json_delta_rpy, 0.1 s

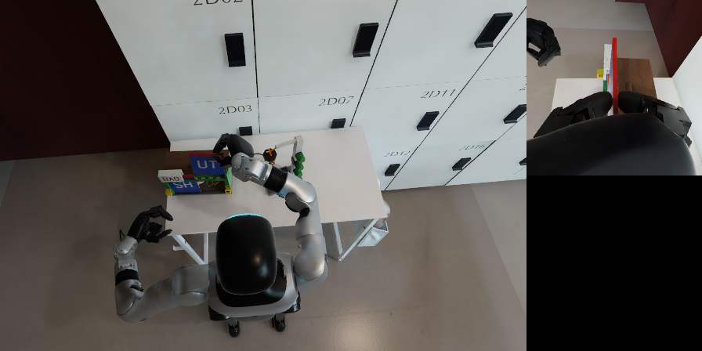R 376 91 265, 10 80 -58, 99 -6 9, 4, tips -13 80 123, -13 93 121, -50 44 58. L 212 259 138, -2 -99 -14, 100 -3 2, 28, tips 9 65 123, 11 101 130, 46 41 54. Camera -126 -34 1085, 46 -1 -89, -7 -100 -2

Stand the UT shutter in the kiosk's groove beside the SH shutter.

{"right": {"position": {"x": -0.1, "y": -0.2, "z": -3.2}, "grip": 0.00}, "left": {"grip": 0.36}}
